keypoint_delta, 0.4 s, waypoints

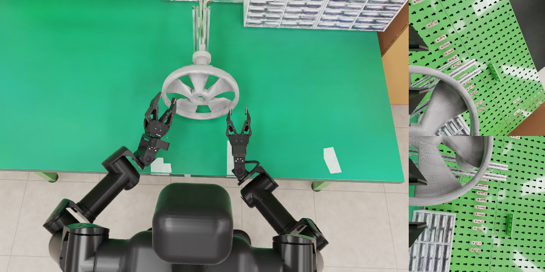R 138 1147 552, -2 -24 97, 99 -12 -1, 49. L -119 1082 572, 36 -35 87, 84 53 -13, 48. Camera 1324, 1 93 37, 100 -1 0

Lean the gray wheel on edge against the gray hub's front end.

R498500499505499499496500499 L500502499504504498497498500
